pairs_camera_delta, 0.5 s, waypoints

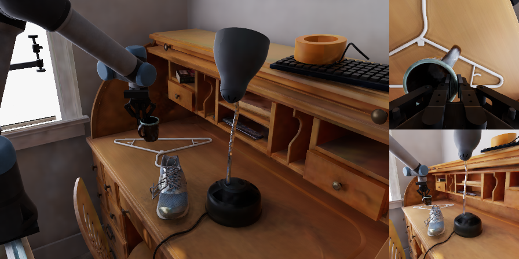R -215 -31 1317, 0 90 44, -100 1 -2, 9. Camera 622, 0 -91 -41

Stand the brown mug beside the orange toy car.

position x=+54 y=-68 z=-107 rotation rx=+13.1 ry=+1.1 rz=+1.8 grip=-9
